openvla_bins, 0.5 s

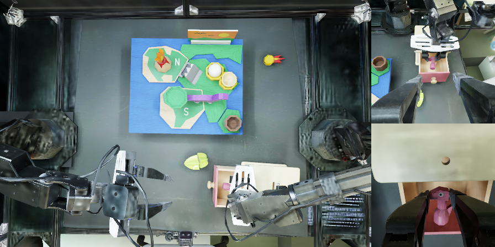R 152 187 751, 14 3 99, -7 100 -2, 23. L -38 139 520, 88 14 45, -7 98 -17, 37. Camera 861, -2 -5 -100

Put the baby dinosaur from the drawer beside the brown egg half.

127 127 109 129 128 128 33 128 128 128 128 128 128 163
